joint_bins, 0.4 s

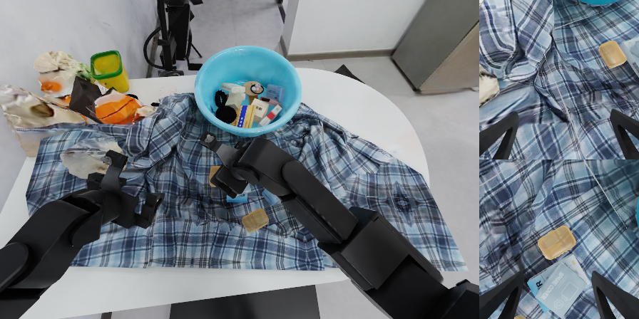R joints -16 6 44 -100 -16 12 78, 459 51 87, 30 37 -88, 85 -53 6, 74. L joints -19 -45 -18 126 33 15 -46, 400 245 115, 63 -23 -74, -36 -93 0, 100. Torso joints 57. Base. Camera 219 24 569, 50 0 -87, 0 -100 0

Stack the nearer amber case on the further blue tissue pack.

83 135 152 156 74 170 143 203 128 128 128 128 128 128 128 254 128 128 128 128
